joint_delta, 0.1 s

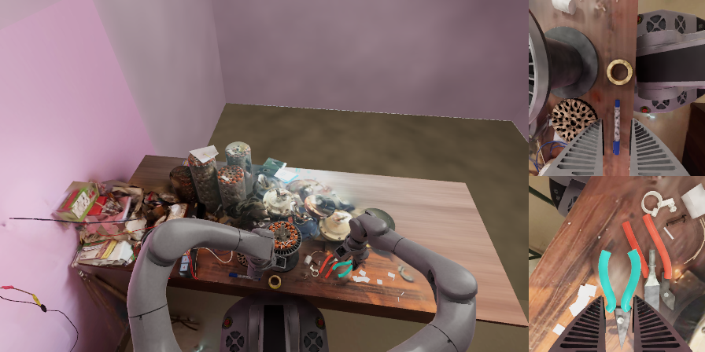R joints 15 -60 -120 -95 -1 -6 68, 519 -344 45, 4 -8 -100, 88 47 0, 42. L joints -38 15 128 -113 -81 57 -16, 454 65 110, 18 9 -98, -98 14 -17, 40. Camera -44 8 1221, 68 2 -73, 0 -100 -2

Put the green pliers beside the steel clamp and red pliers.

R542516459425552367488458
